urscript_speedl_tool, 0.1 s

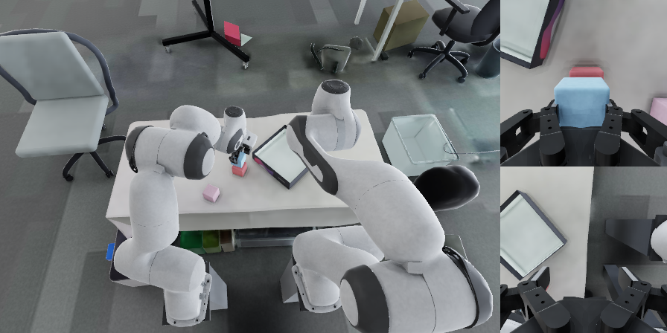R 199 806 505, -1 100 -2, 10 -2 -100, 85. L -85 1084 689, -2 100 1, -38 1 -93, 47. Camera 1209, -2 86 51, 100 2 0

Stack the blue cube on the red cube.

speedl(in_tool([0.000, 0.000, 0.000, 0.00, 0.00, 0.00]), a=5) # right
rq_move(0) # right
speedl(in_tool([0.002, -0.002, 0.001, 0.01, 0.00, 0.04]), a=5) # left
rq_move(235) # left
